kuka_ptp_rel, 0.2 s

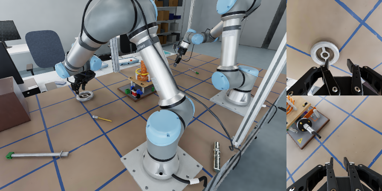R joints 65 -76 113 -128 -67 -68, 568 -375 103, 15 35 -92, 70 -70 -15, 34. L joints -73 -119 -97 -39 95 163, 691 463 87, 21 15 -97, -55 83 0, 58. Camera -235 641 579, 66 -52 -54, -63 -78 -1

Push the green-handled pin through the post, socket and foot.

R: PTP_REL {A1 -4.58, A2 -2.46, A3 4.50, A4 -4.83, A5 -3.90, A6 10.36}
R: GRIP(33.8)
L: GRIP(59.0)
